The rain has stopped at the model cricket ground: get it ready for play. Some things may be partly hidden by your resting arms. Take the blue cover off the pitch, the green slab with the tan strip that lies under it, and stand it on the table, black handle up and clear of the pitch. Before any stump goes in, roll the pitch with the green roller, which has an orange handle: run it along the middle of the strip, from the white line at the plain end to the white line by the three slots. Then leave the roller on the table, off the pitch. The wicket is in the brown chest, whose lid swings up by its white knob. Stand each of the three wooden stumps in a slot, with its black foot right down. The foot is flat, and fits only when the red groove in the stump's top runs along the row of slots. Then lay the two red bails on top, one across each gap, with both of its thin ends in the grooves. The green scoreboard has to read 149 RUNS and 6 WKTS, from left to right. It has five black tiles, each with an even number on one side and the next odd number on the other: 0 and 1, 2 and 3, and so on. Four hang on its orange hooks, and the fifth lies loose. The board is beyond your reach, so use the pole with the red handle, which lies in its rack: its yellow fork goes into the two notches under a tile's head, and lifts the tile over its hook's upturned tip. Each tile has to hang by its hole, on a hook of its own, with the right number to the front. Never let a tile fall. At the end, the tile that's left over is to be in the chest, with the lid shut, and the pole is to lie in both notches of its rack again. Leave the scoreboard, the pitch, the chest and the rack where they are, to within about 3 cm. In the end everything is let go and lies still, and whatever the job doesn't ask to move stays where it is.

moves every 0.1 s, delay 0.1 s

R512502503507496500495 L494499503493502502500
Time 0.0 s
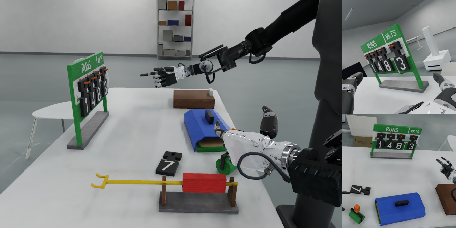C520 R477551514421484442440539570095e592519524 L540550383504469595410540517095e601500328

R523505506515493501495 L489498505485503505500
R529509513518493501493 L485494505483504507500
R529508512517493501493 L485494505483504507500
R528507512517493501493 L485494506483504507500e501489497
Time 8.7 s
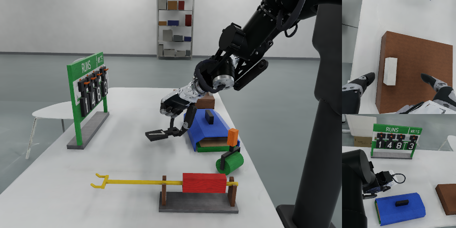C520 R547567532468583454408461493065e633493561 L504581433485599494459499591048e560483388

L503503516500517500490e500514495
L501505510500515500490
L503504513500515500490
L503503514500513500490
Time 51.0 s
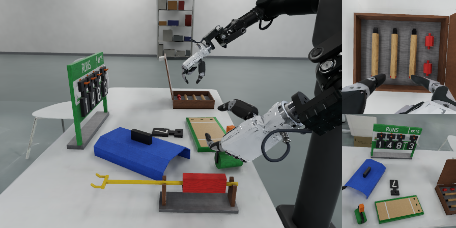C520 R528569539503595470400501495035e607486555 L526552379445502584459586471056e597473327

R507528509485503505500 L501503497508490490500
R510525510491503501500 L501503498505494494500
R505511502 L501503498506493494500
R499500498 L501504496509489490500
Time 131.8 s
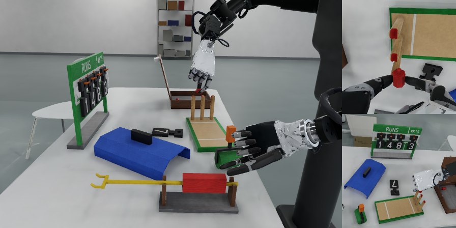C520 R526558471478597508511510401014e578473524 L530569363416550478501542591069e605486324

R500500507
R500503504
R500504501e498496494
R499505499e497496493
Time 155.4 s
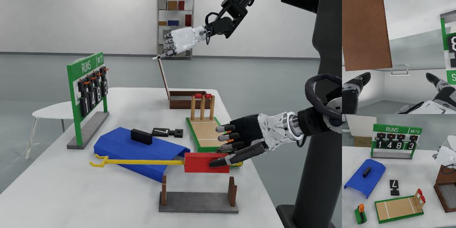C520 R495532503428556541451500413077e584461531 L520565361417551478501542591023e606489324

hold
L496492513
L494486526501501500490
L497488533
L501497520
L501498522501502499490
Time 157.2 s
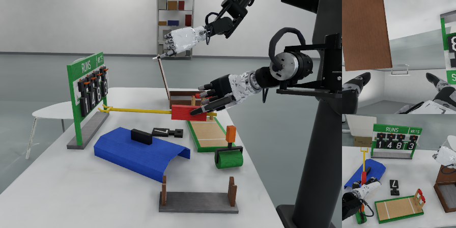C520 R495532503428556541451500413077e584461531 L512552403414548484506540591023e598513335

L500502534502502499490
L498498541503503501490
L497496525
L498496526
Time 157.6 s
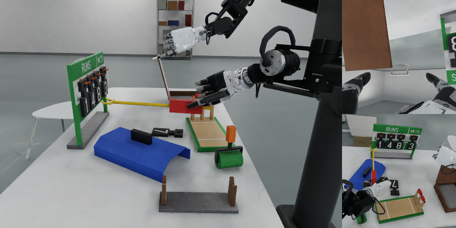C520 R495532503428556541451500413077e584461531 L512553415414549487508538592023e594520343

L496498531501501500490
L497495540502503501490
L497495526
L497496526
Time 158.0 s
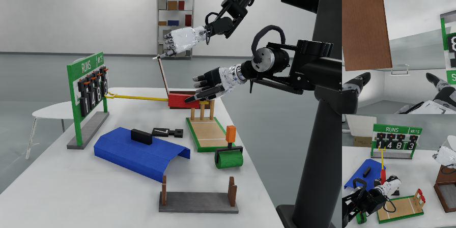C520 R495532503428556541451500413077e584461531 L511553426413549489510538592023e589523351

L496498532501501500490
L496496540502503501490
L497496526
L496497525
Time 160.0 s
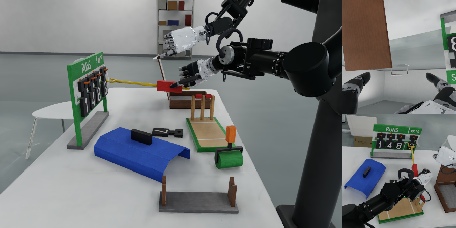C520 R495532503428556541451500413077e584461531 L501554469412548495514535593022e574522386

L499499507
L499499508e496494505
L499498506e496495503
L498496503
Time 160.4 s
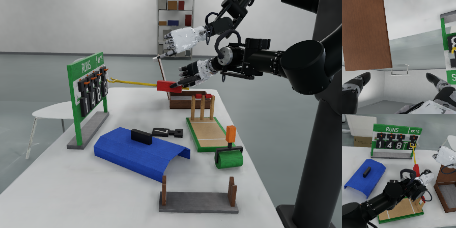C520 R495532503428556541451500413077e584461531 L500554471412548496514535593022e573522388

L499498502
L500498501
L500498501
L500498501
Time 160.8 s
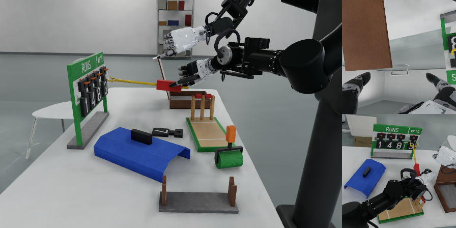C520 R495532503428556541451500413078e584461531 L500554471412548496514534593022e573521388

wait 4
L496499502501500500490
L492499503502500499490
L489500503
L488500503
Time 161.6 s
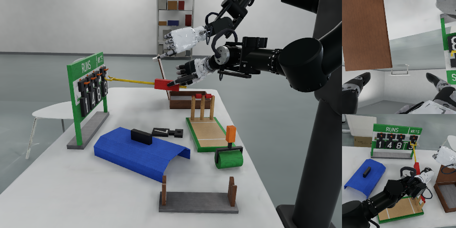C520 R495532503428556541451500413078e584461531 L497554471412548497514533593022e572519390

L487499503
L487499503
L490492501
L495485500
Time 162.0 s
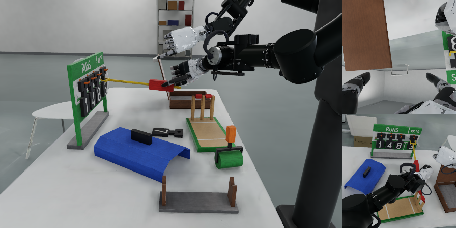C520 R495532503428556541451500413078e584461531 L492553472412548497514533593022e570516392

L499489500
L500493499e504505501
L506496499e506511498
L514503500
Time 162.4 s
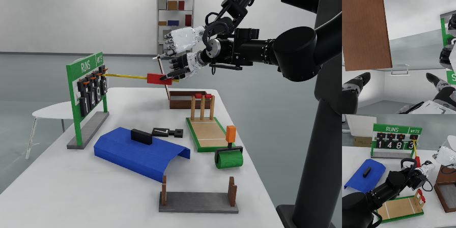C520 R495532503428556541451500413078e584461531 L493549472412547497514533593022e570516391

L517502499
L517500497
L520501497
L522501497
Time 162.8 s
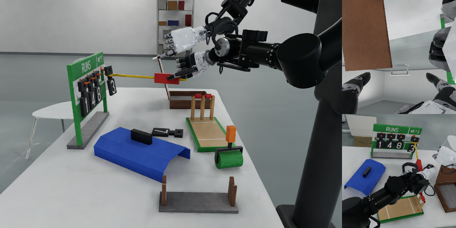C520 R495532503428556541451500413078e584461531 L500548472412547497514533593022e572519388

L526503495499501499490
L528505492499502498490
L528506490500502498490
L527506489500502498490
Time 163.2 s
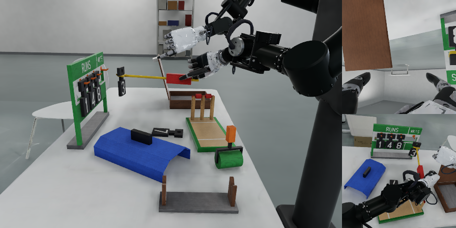C520 R495532503428556541451500413078e584461531 L511548471413548499517533593022e574522382

L528506489499502497490
L528506489499501497490
L528506489499502498490
L529506489499502498490e502499482
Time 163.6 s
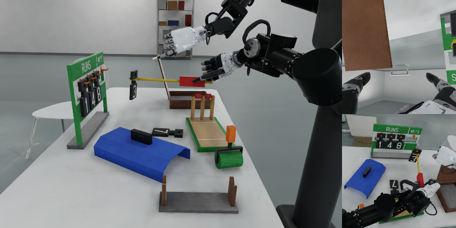C520 R495532503428556541451500413078e584461531 L523550467414551501521533592022e576524377

L516504492e499496489
L501499497
R494503487501496501500
R488506473501491501500
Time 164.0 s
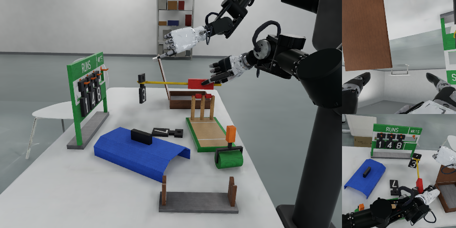C520 R494532501427555540452500412078e583462530 L527551465415552501522533592022e577524373

R489508470500491499500
R489508472500491499500
R488508471500491500500
R489508473500492500500 Le496495498
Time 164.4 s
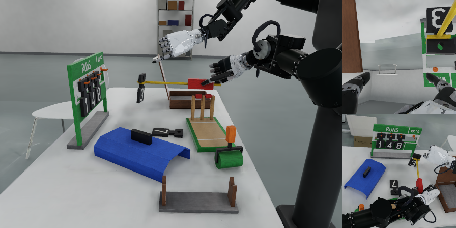C520 R488536488422555528466500406078e579467524 L528551465415552502522533592022e576524373

R494506483500495500500 Le495494498
R495505487500496500500 L498499499
R494504486500495500500
R495504486500496500500e494503486
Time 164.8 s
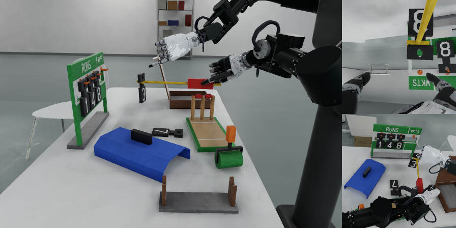C520 R486537483420555524472500404078e577469520 L527551465415552502522533592022e576523373

R496503489500497500500e495501486
R496500489500496500500
R496500492
R497502494501499500500
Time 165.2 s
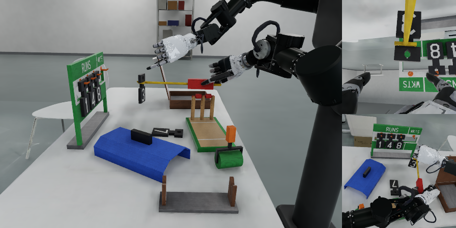C520 R484538479420556520476500403078e575471517 L527551465415552501522533592022e575523373

R498502494500498500500
R498502494
R498502495500498500500e498500491
R499501495e498499491
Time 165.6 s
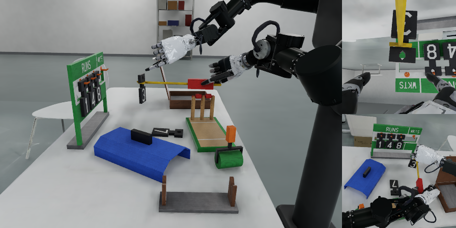C520 R484540477419556518478500402078e575472515 L527551465415552501522533592022e575523373

R499498496
R499498498
hold
hold
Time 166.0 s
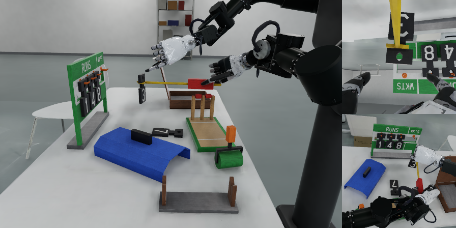C520 R482539476419556517479499402078e574475513 L527551465415552501522533592022e575523373

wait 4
R491511502497500499500
R482522503493500497500
R489522503495500497500
R493517502
R490513501
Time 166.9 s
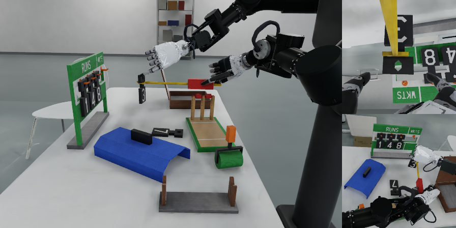C520 R477545477420559514479495402078e573483511 L527551465415552501522533592022e575523373

R493511501
R497509499
R499504500500501500495
R501502499500500500495
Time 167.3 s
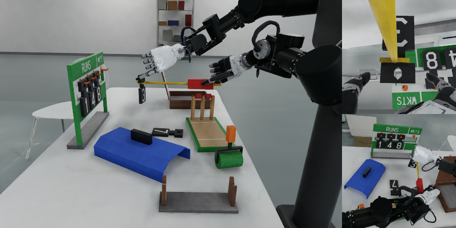C520 R475548477420558515478495403078e573488509 L527551465415552501522533592022e575523373

R501501500500500500492e501503504
R500501501500500500492e501503504
R500503503500501499492
R500502502500500499492
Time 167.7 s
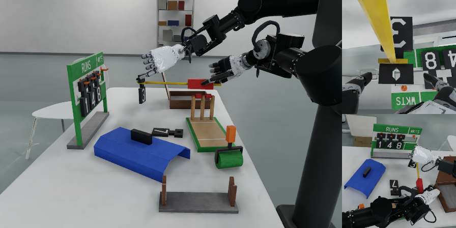C520 R475548477420559515478495403069e573489510 L527551465415552501522533592022e575523373

R500500499500500500492
R500500500500500500492
R500500500500500500492
R500500501500500500492
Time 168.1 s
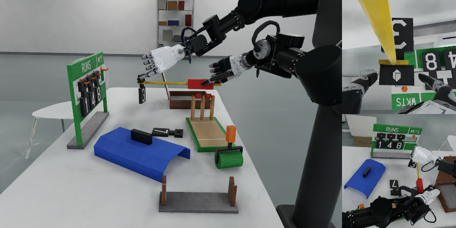C520 R475548477420559514479495402054e573489510 L527551465415552501522533592022e575523373

R500500500500500500492
R500500500500500500492
R500500500500500500492
R500500500500500500492
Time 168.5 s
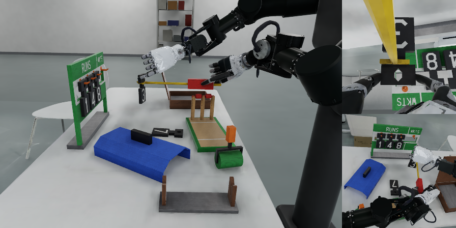C520 R475548477420559514479495402047e573489510 L527551465415552501522533592022e575523373

R500500500500500500495
R500500500500500500495
R500500500500500500506 L501505499
L501510499
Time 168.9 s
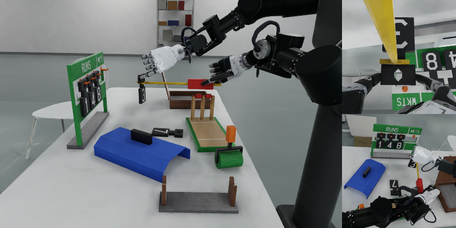C520 R475548477420559514479495402047e574489509 L527551465414552502522533592022e576523373

R495500501 L505509498
R491500502 L507504498
R492502501 L508501498
R495503499 L506501498
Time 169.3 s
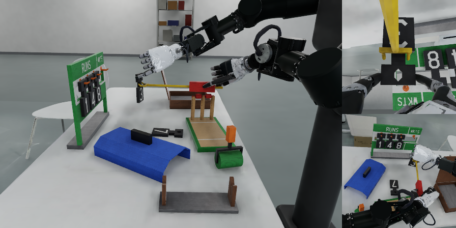C520 R472548478420559515479495402047e574492507 L530553465415552502522533592022e577524372

R498502498 L505502498
R500501498 L505502498
L506501498
L506501498
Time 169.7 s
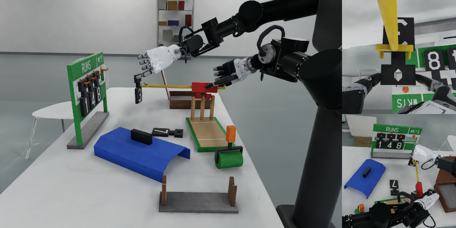C520 R472548478420559514479495402047e574495506 L532553464415552502522533592022e577524372

L506501499
L504501499
hold
hold
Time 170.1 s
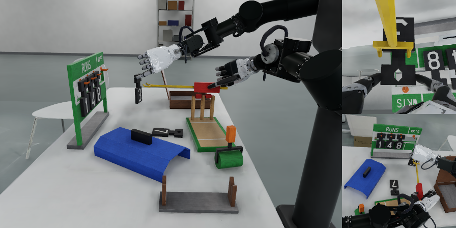C520 R472548478420559514479495402047e574494507 L533553464415552502522533592022e578525372

hold
R506497514497504497500
R511495527494508494500
R509489534494508495500
R516490528492509494500 L488497496501499500490
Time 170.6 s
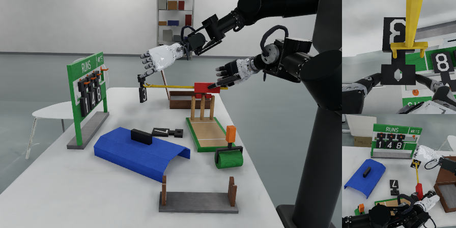C520 R476548485426565516471490405046e575487514 L533553464415552501522533592022e578525371

R525493524491511492500 L476492492502497501490
R516493516494507495500 L480494493501497502490
R517493514494508495500e511486523 L480496495501497502490
R527496514491511492500e515483528 L473496494502496502490
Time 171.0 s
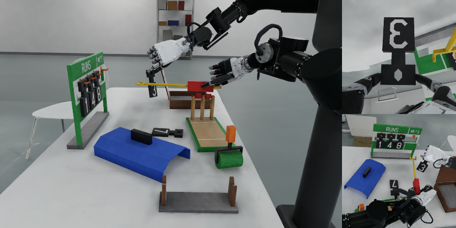C520 R485547492436574518457484411046e578478525 L525552461414551499518532593022e577524370

R519496512494507495500 L480496495501497502490
R518495513495507496500 L481500497501497502490
R527496514492510493500 L473501498502496502490
R518496511494507495500 L481500499501497501490
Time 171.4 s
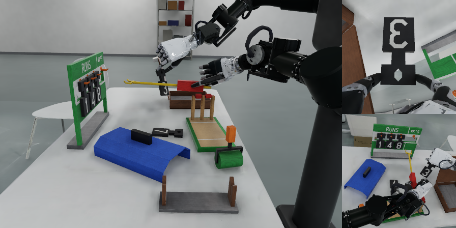C520 R496546497446583517444480419046e582473533 L515552459413548495511530595022e577524371

R517496512494508495500 L481501501501498502490e503506508
R526498515491511492500 L473504501502497502490e504507512
R528500520490512491500 L471510499502495501490
R525501523490513491500 L470507500503495502490
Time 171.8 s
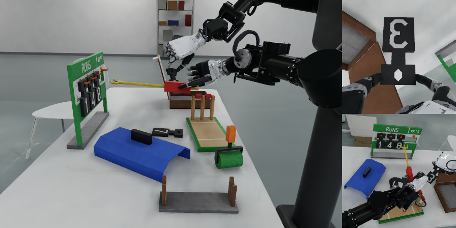C520 R505546502458590513432478430046e588469540 L504553458412546491506529596022e577525375

R522505524491513491500 L482502501502498502490
R520507525491513492500 L495499502
R518512526491513491500 L500498503
R516515528491513490500 L500498502
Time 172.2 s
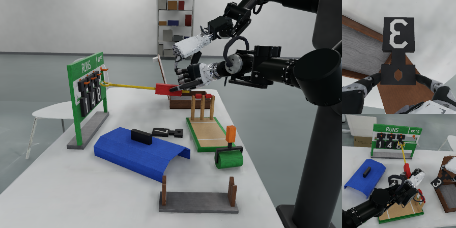C520 R514550512473596506417480448046e595469546 L500554457411545490503528596022e577525377

R514516529491512491500 L500498502e503504503
R513518530491513491500 L499498501e504504503
R513518531491513491500 L502502502
R513518530492513490500
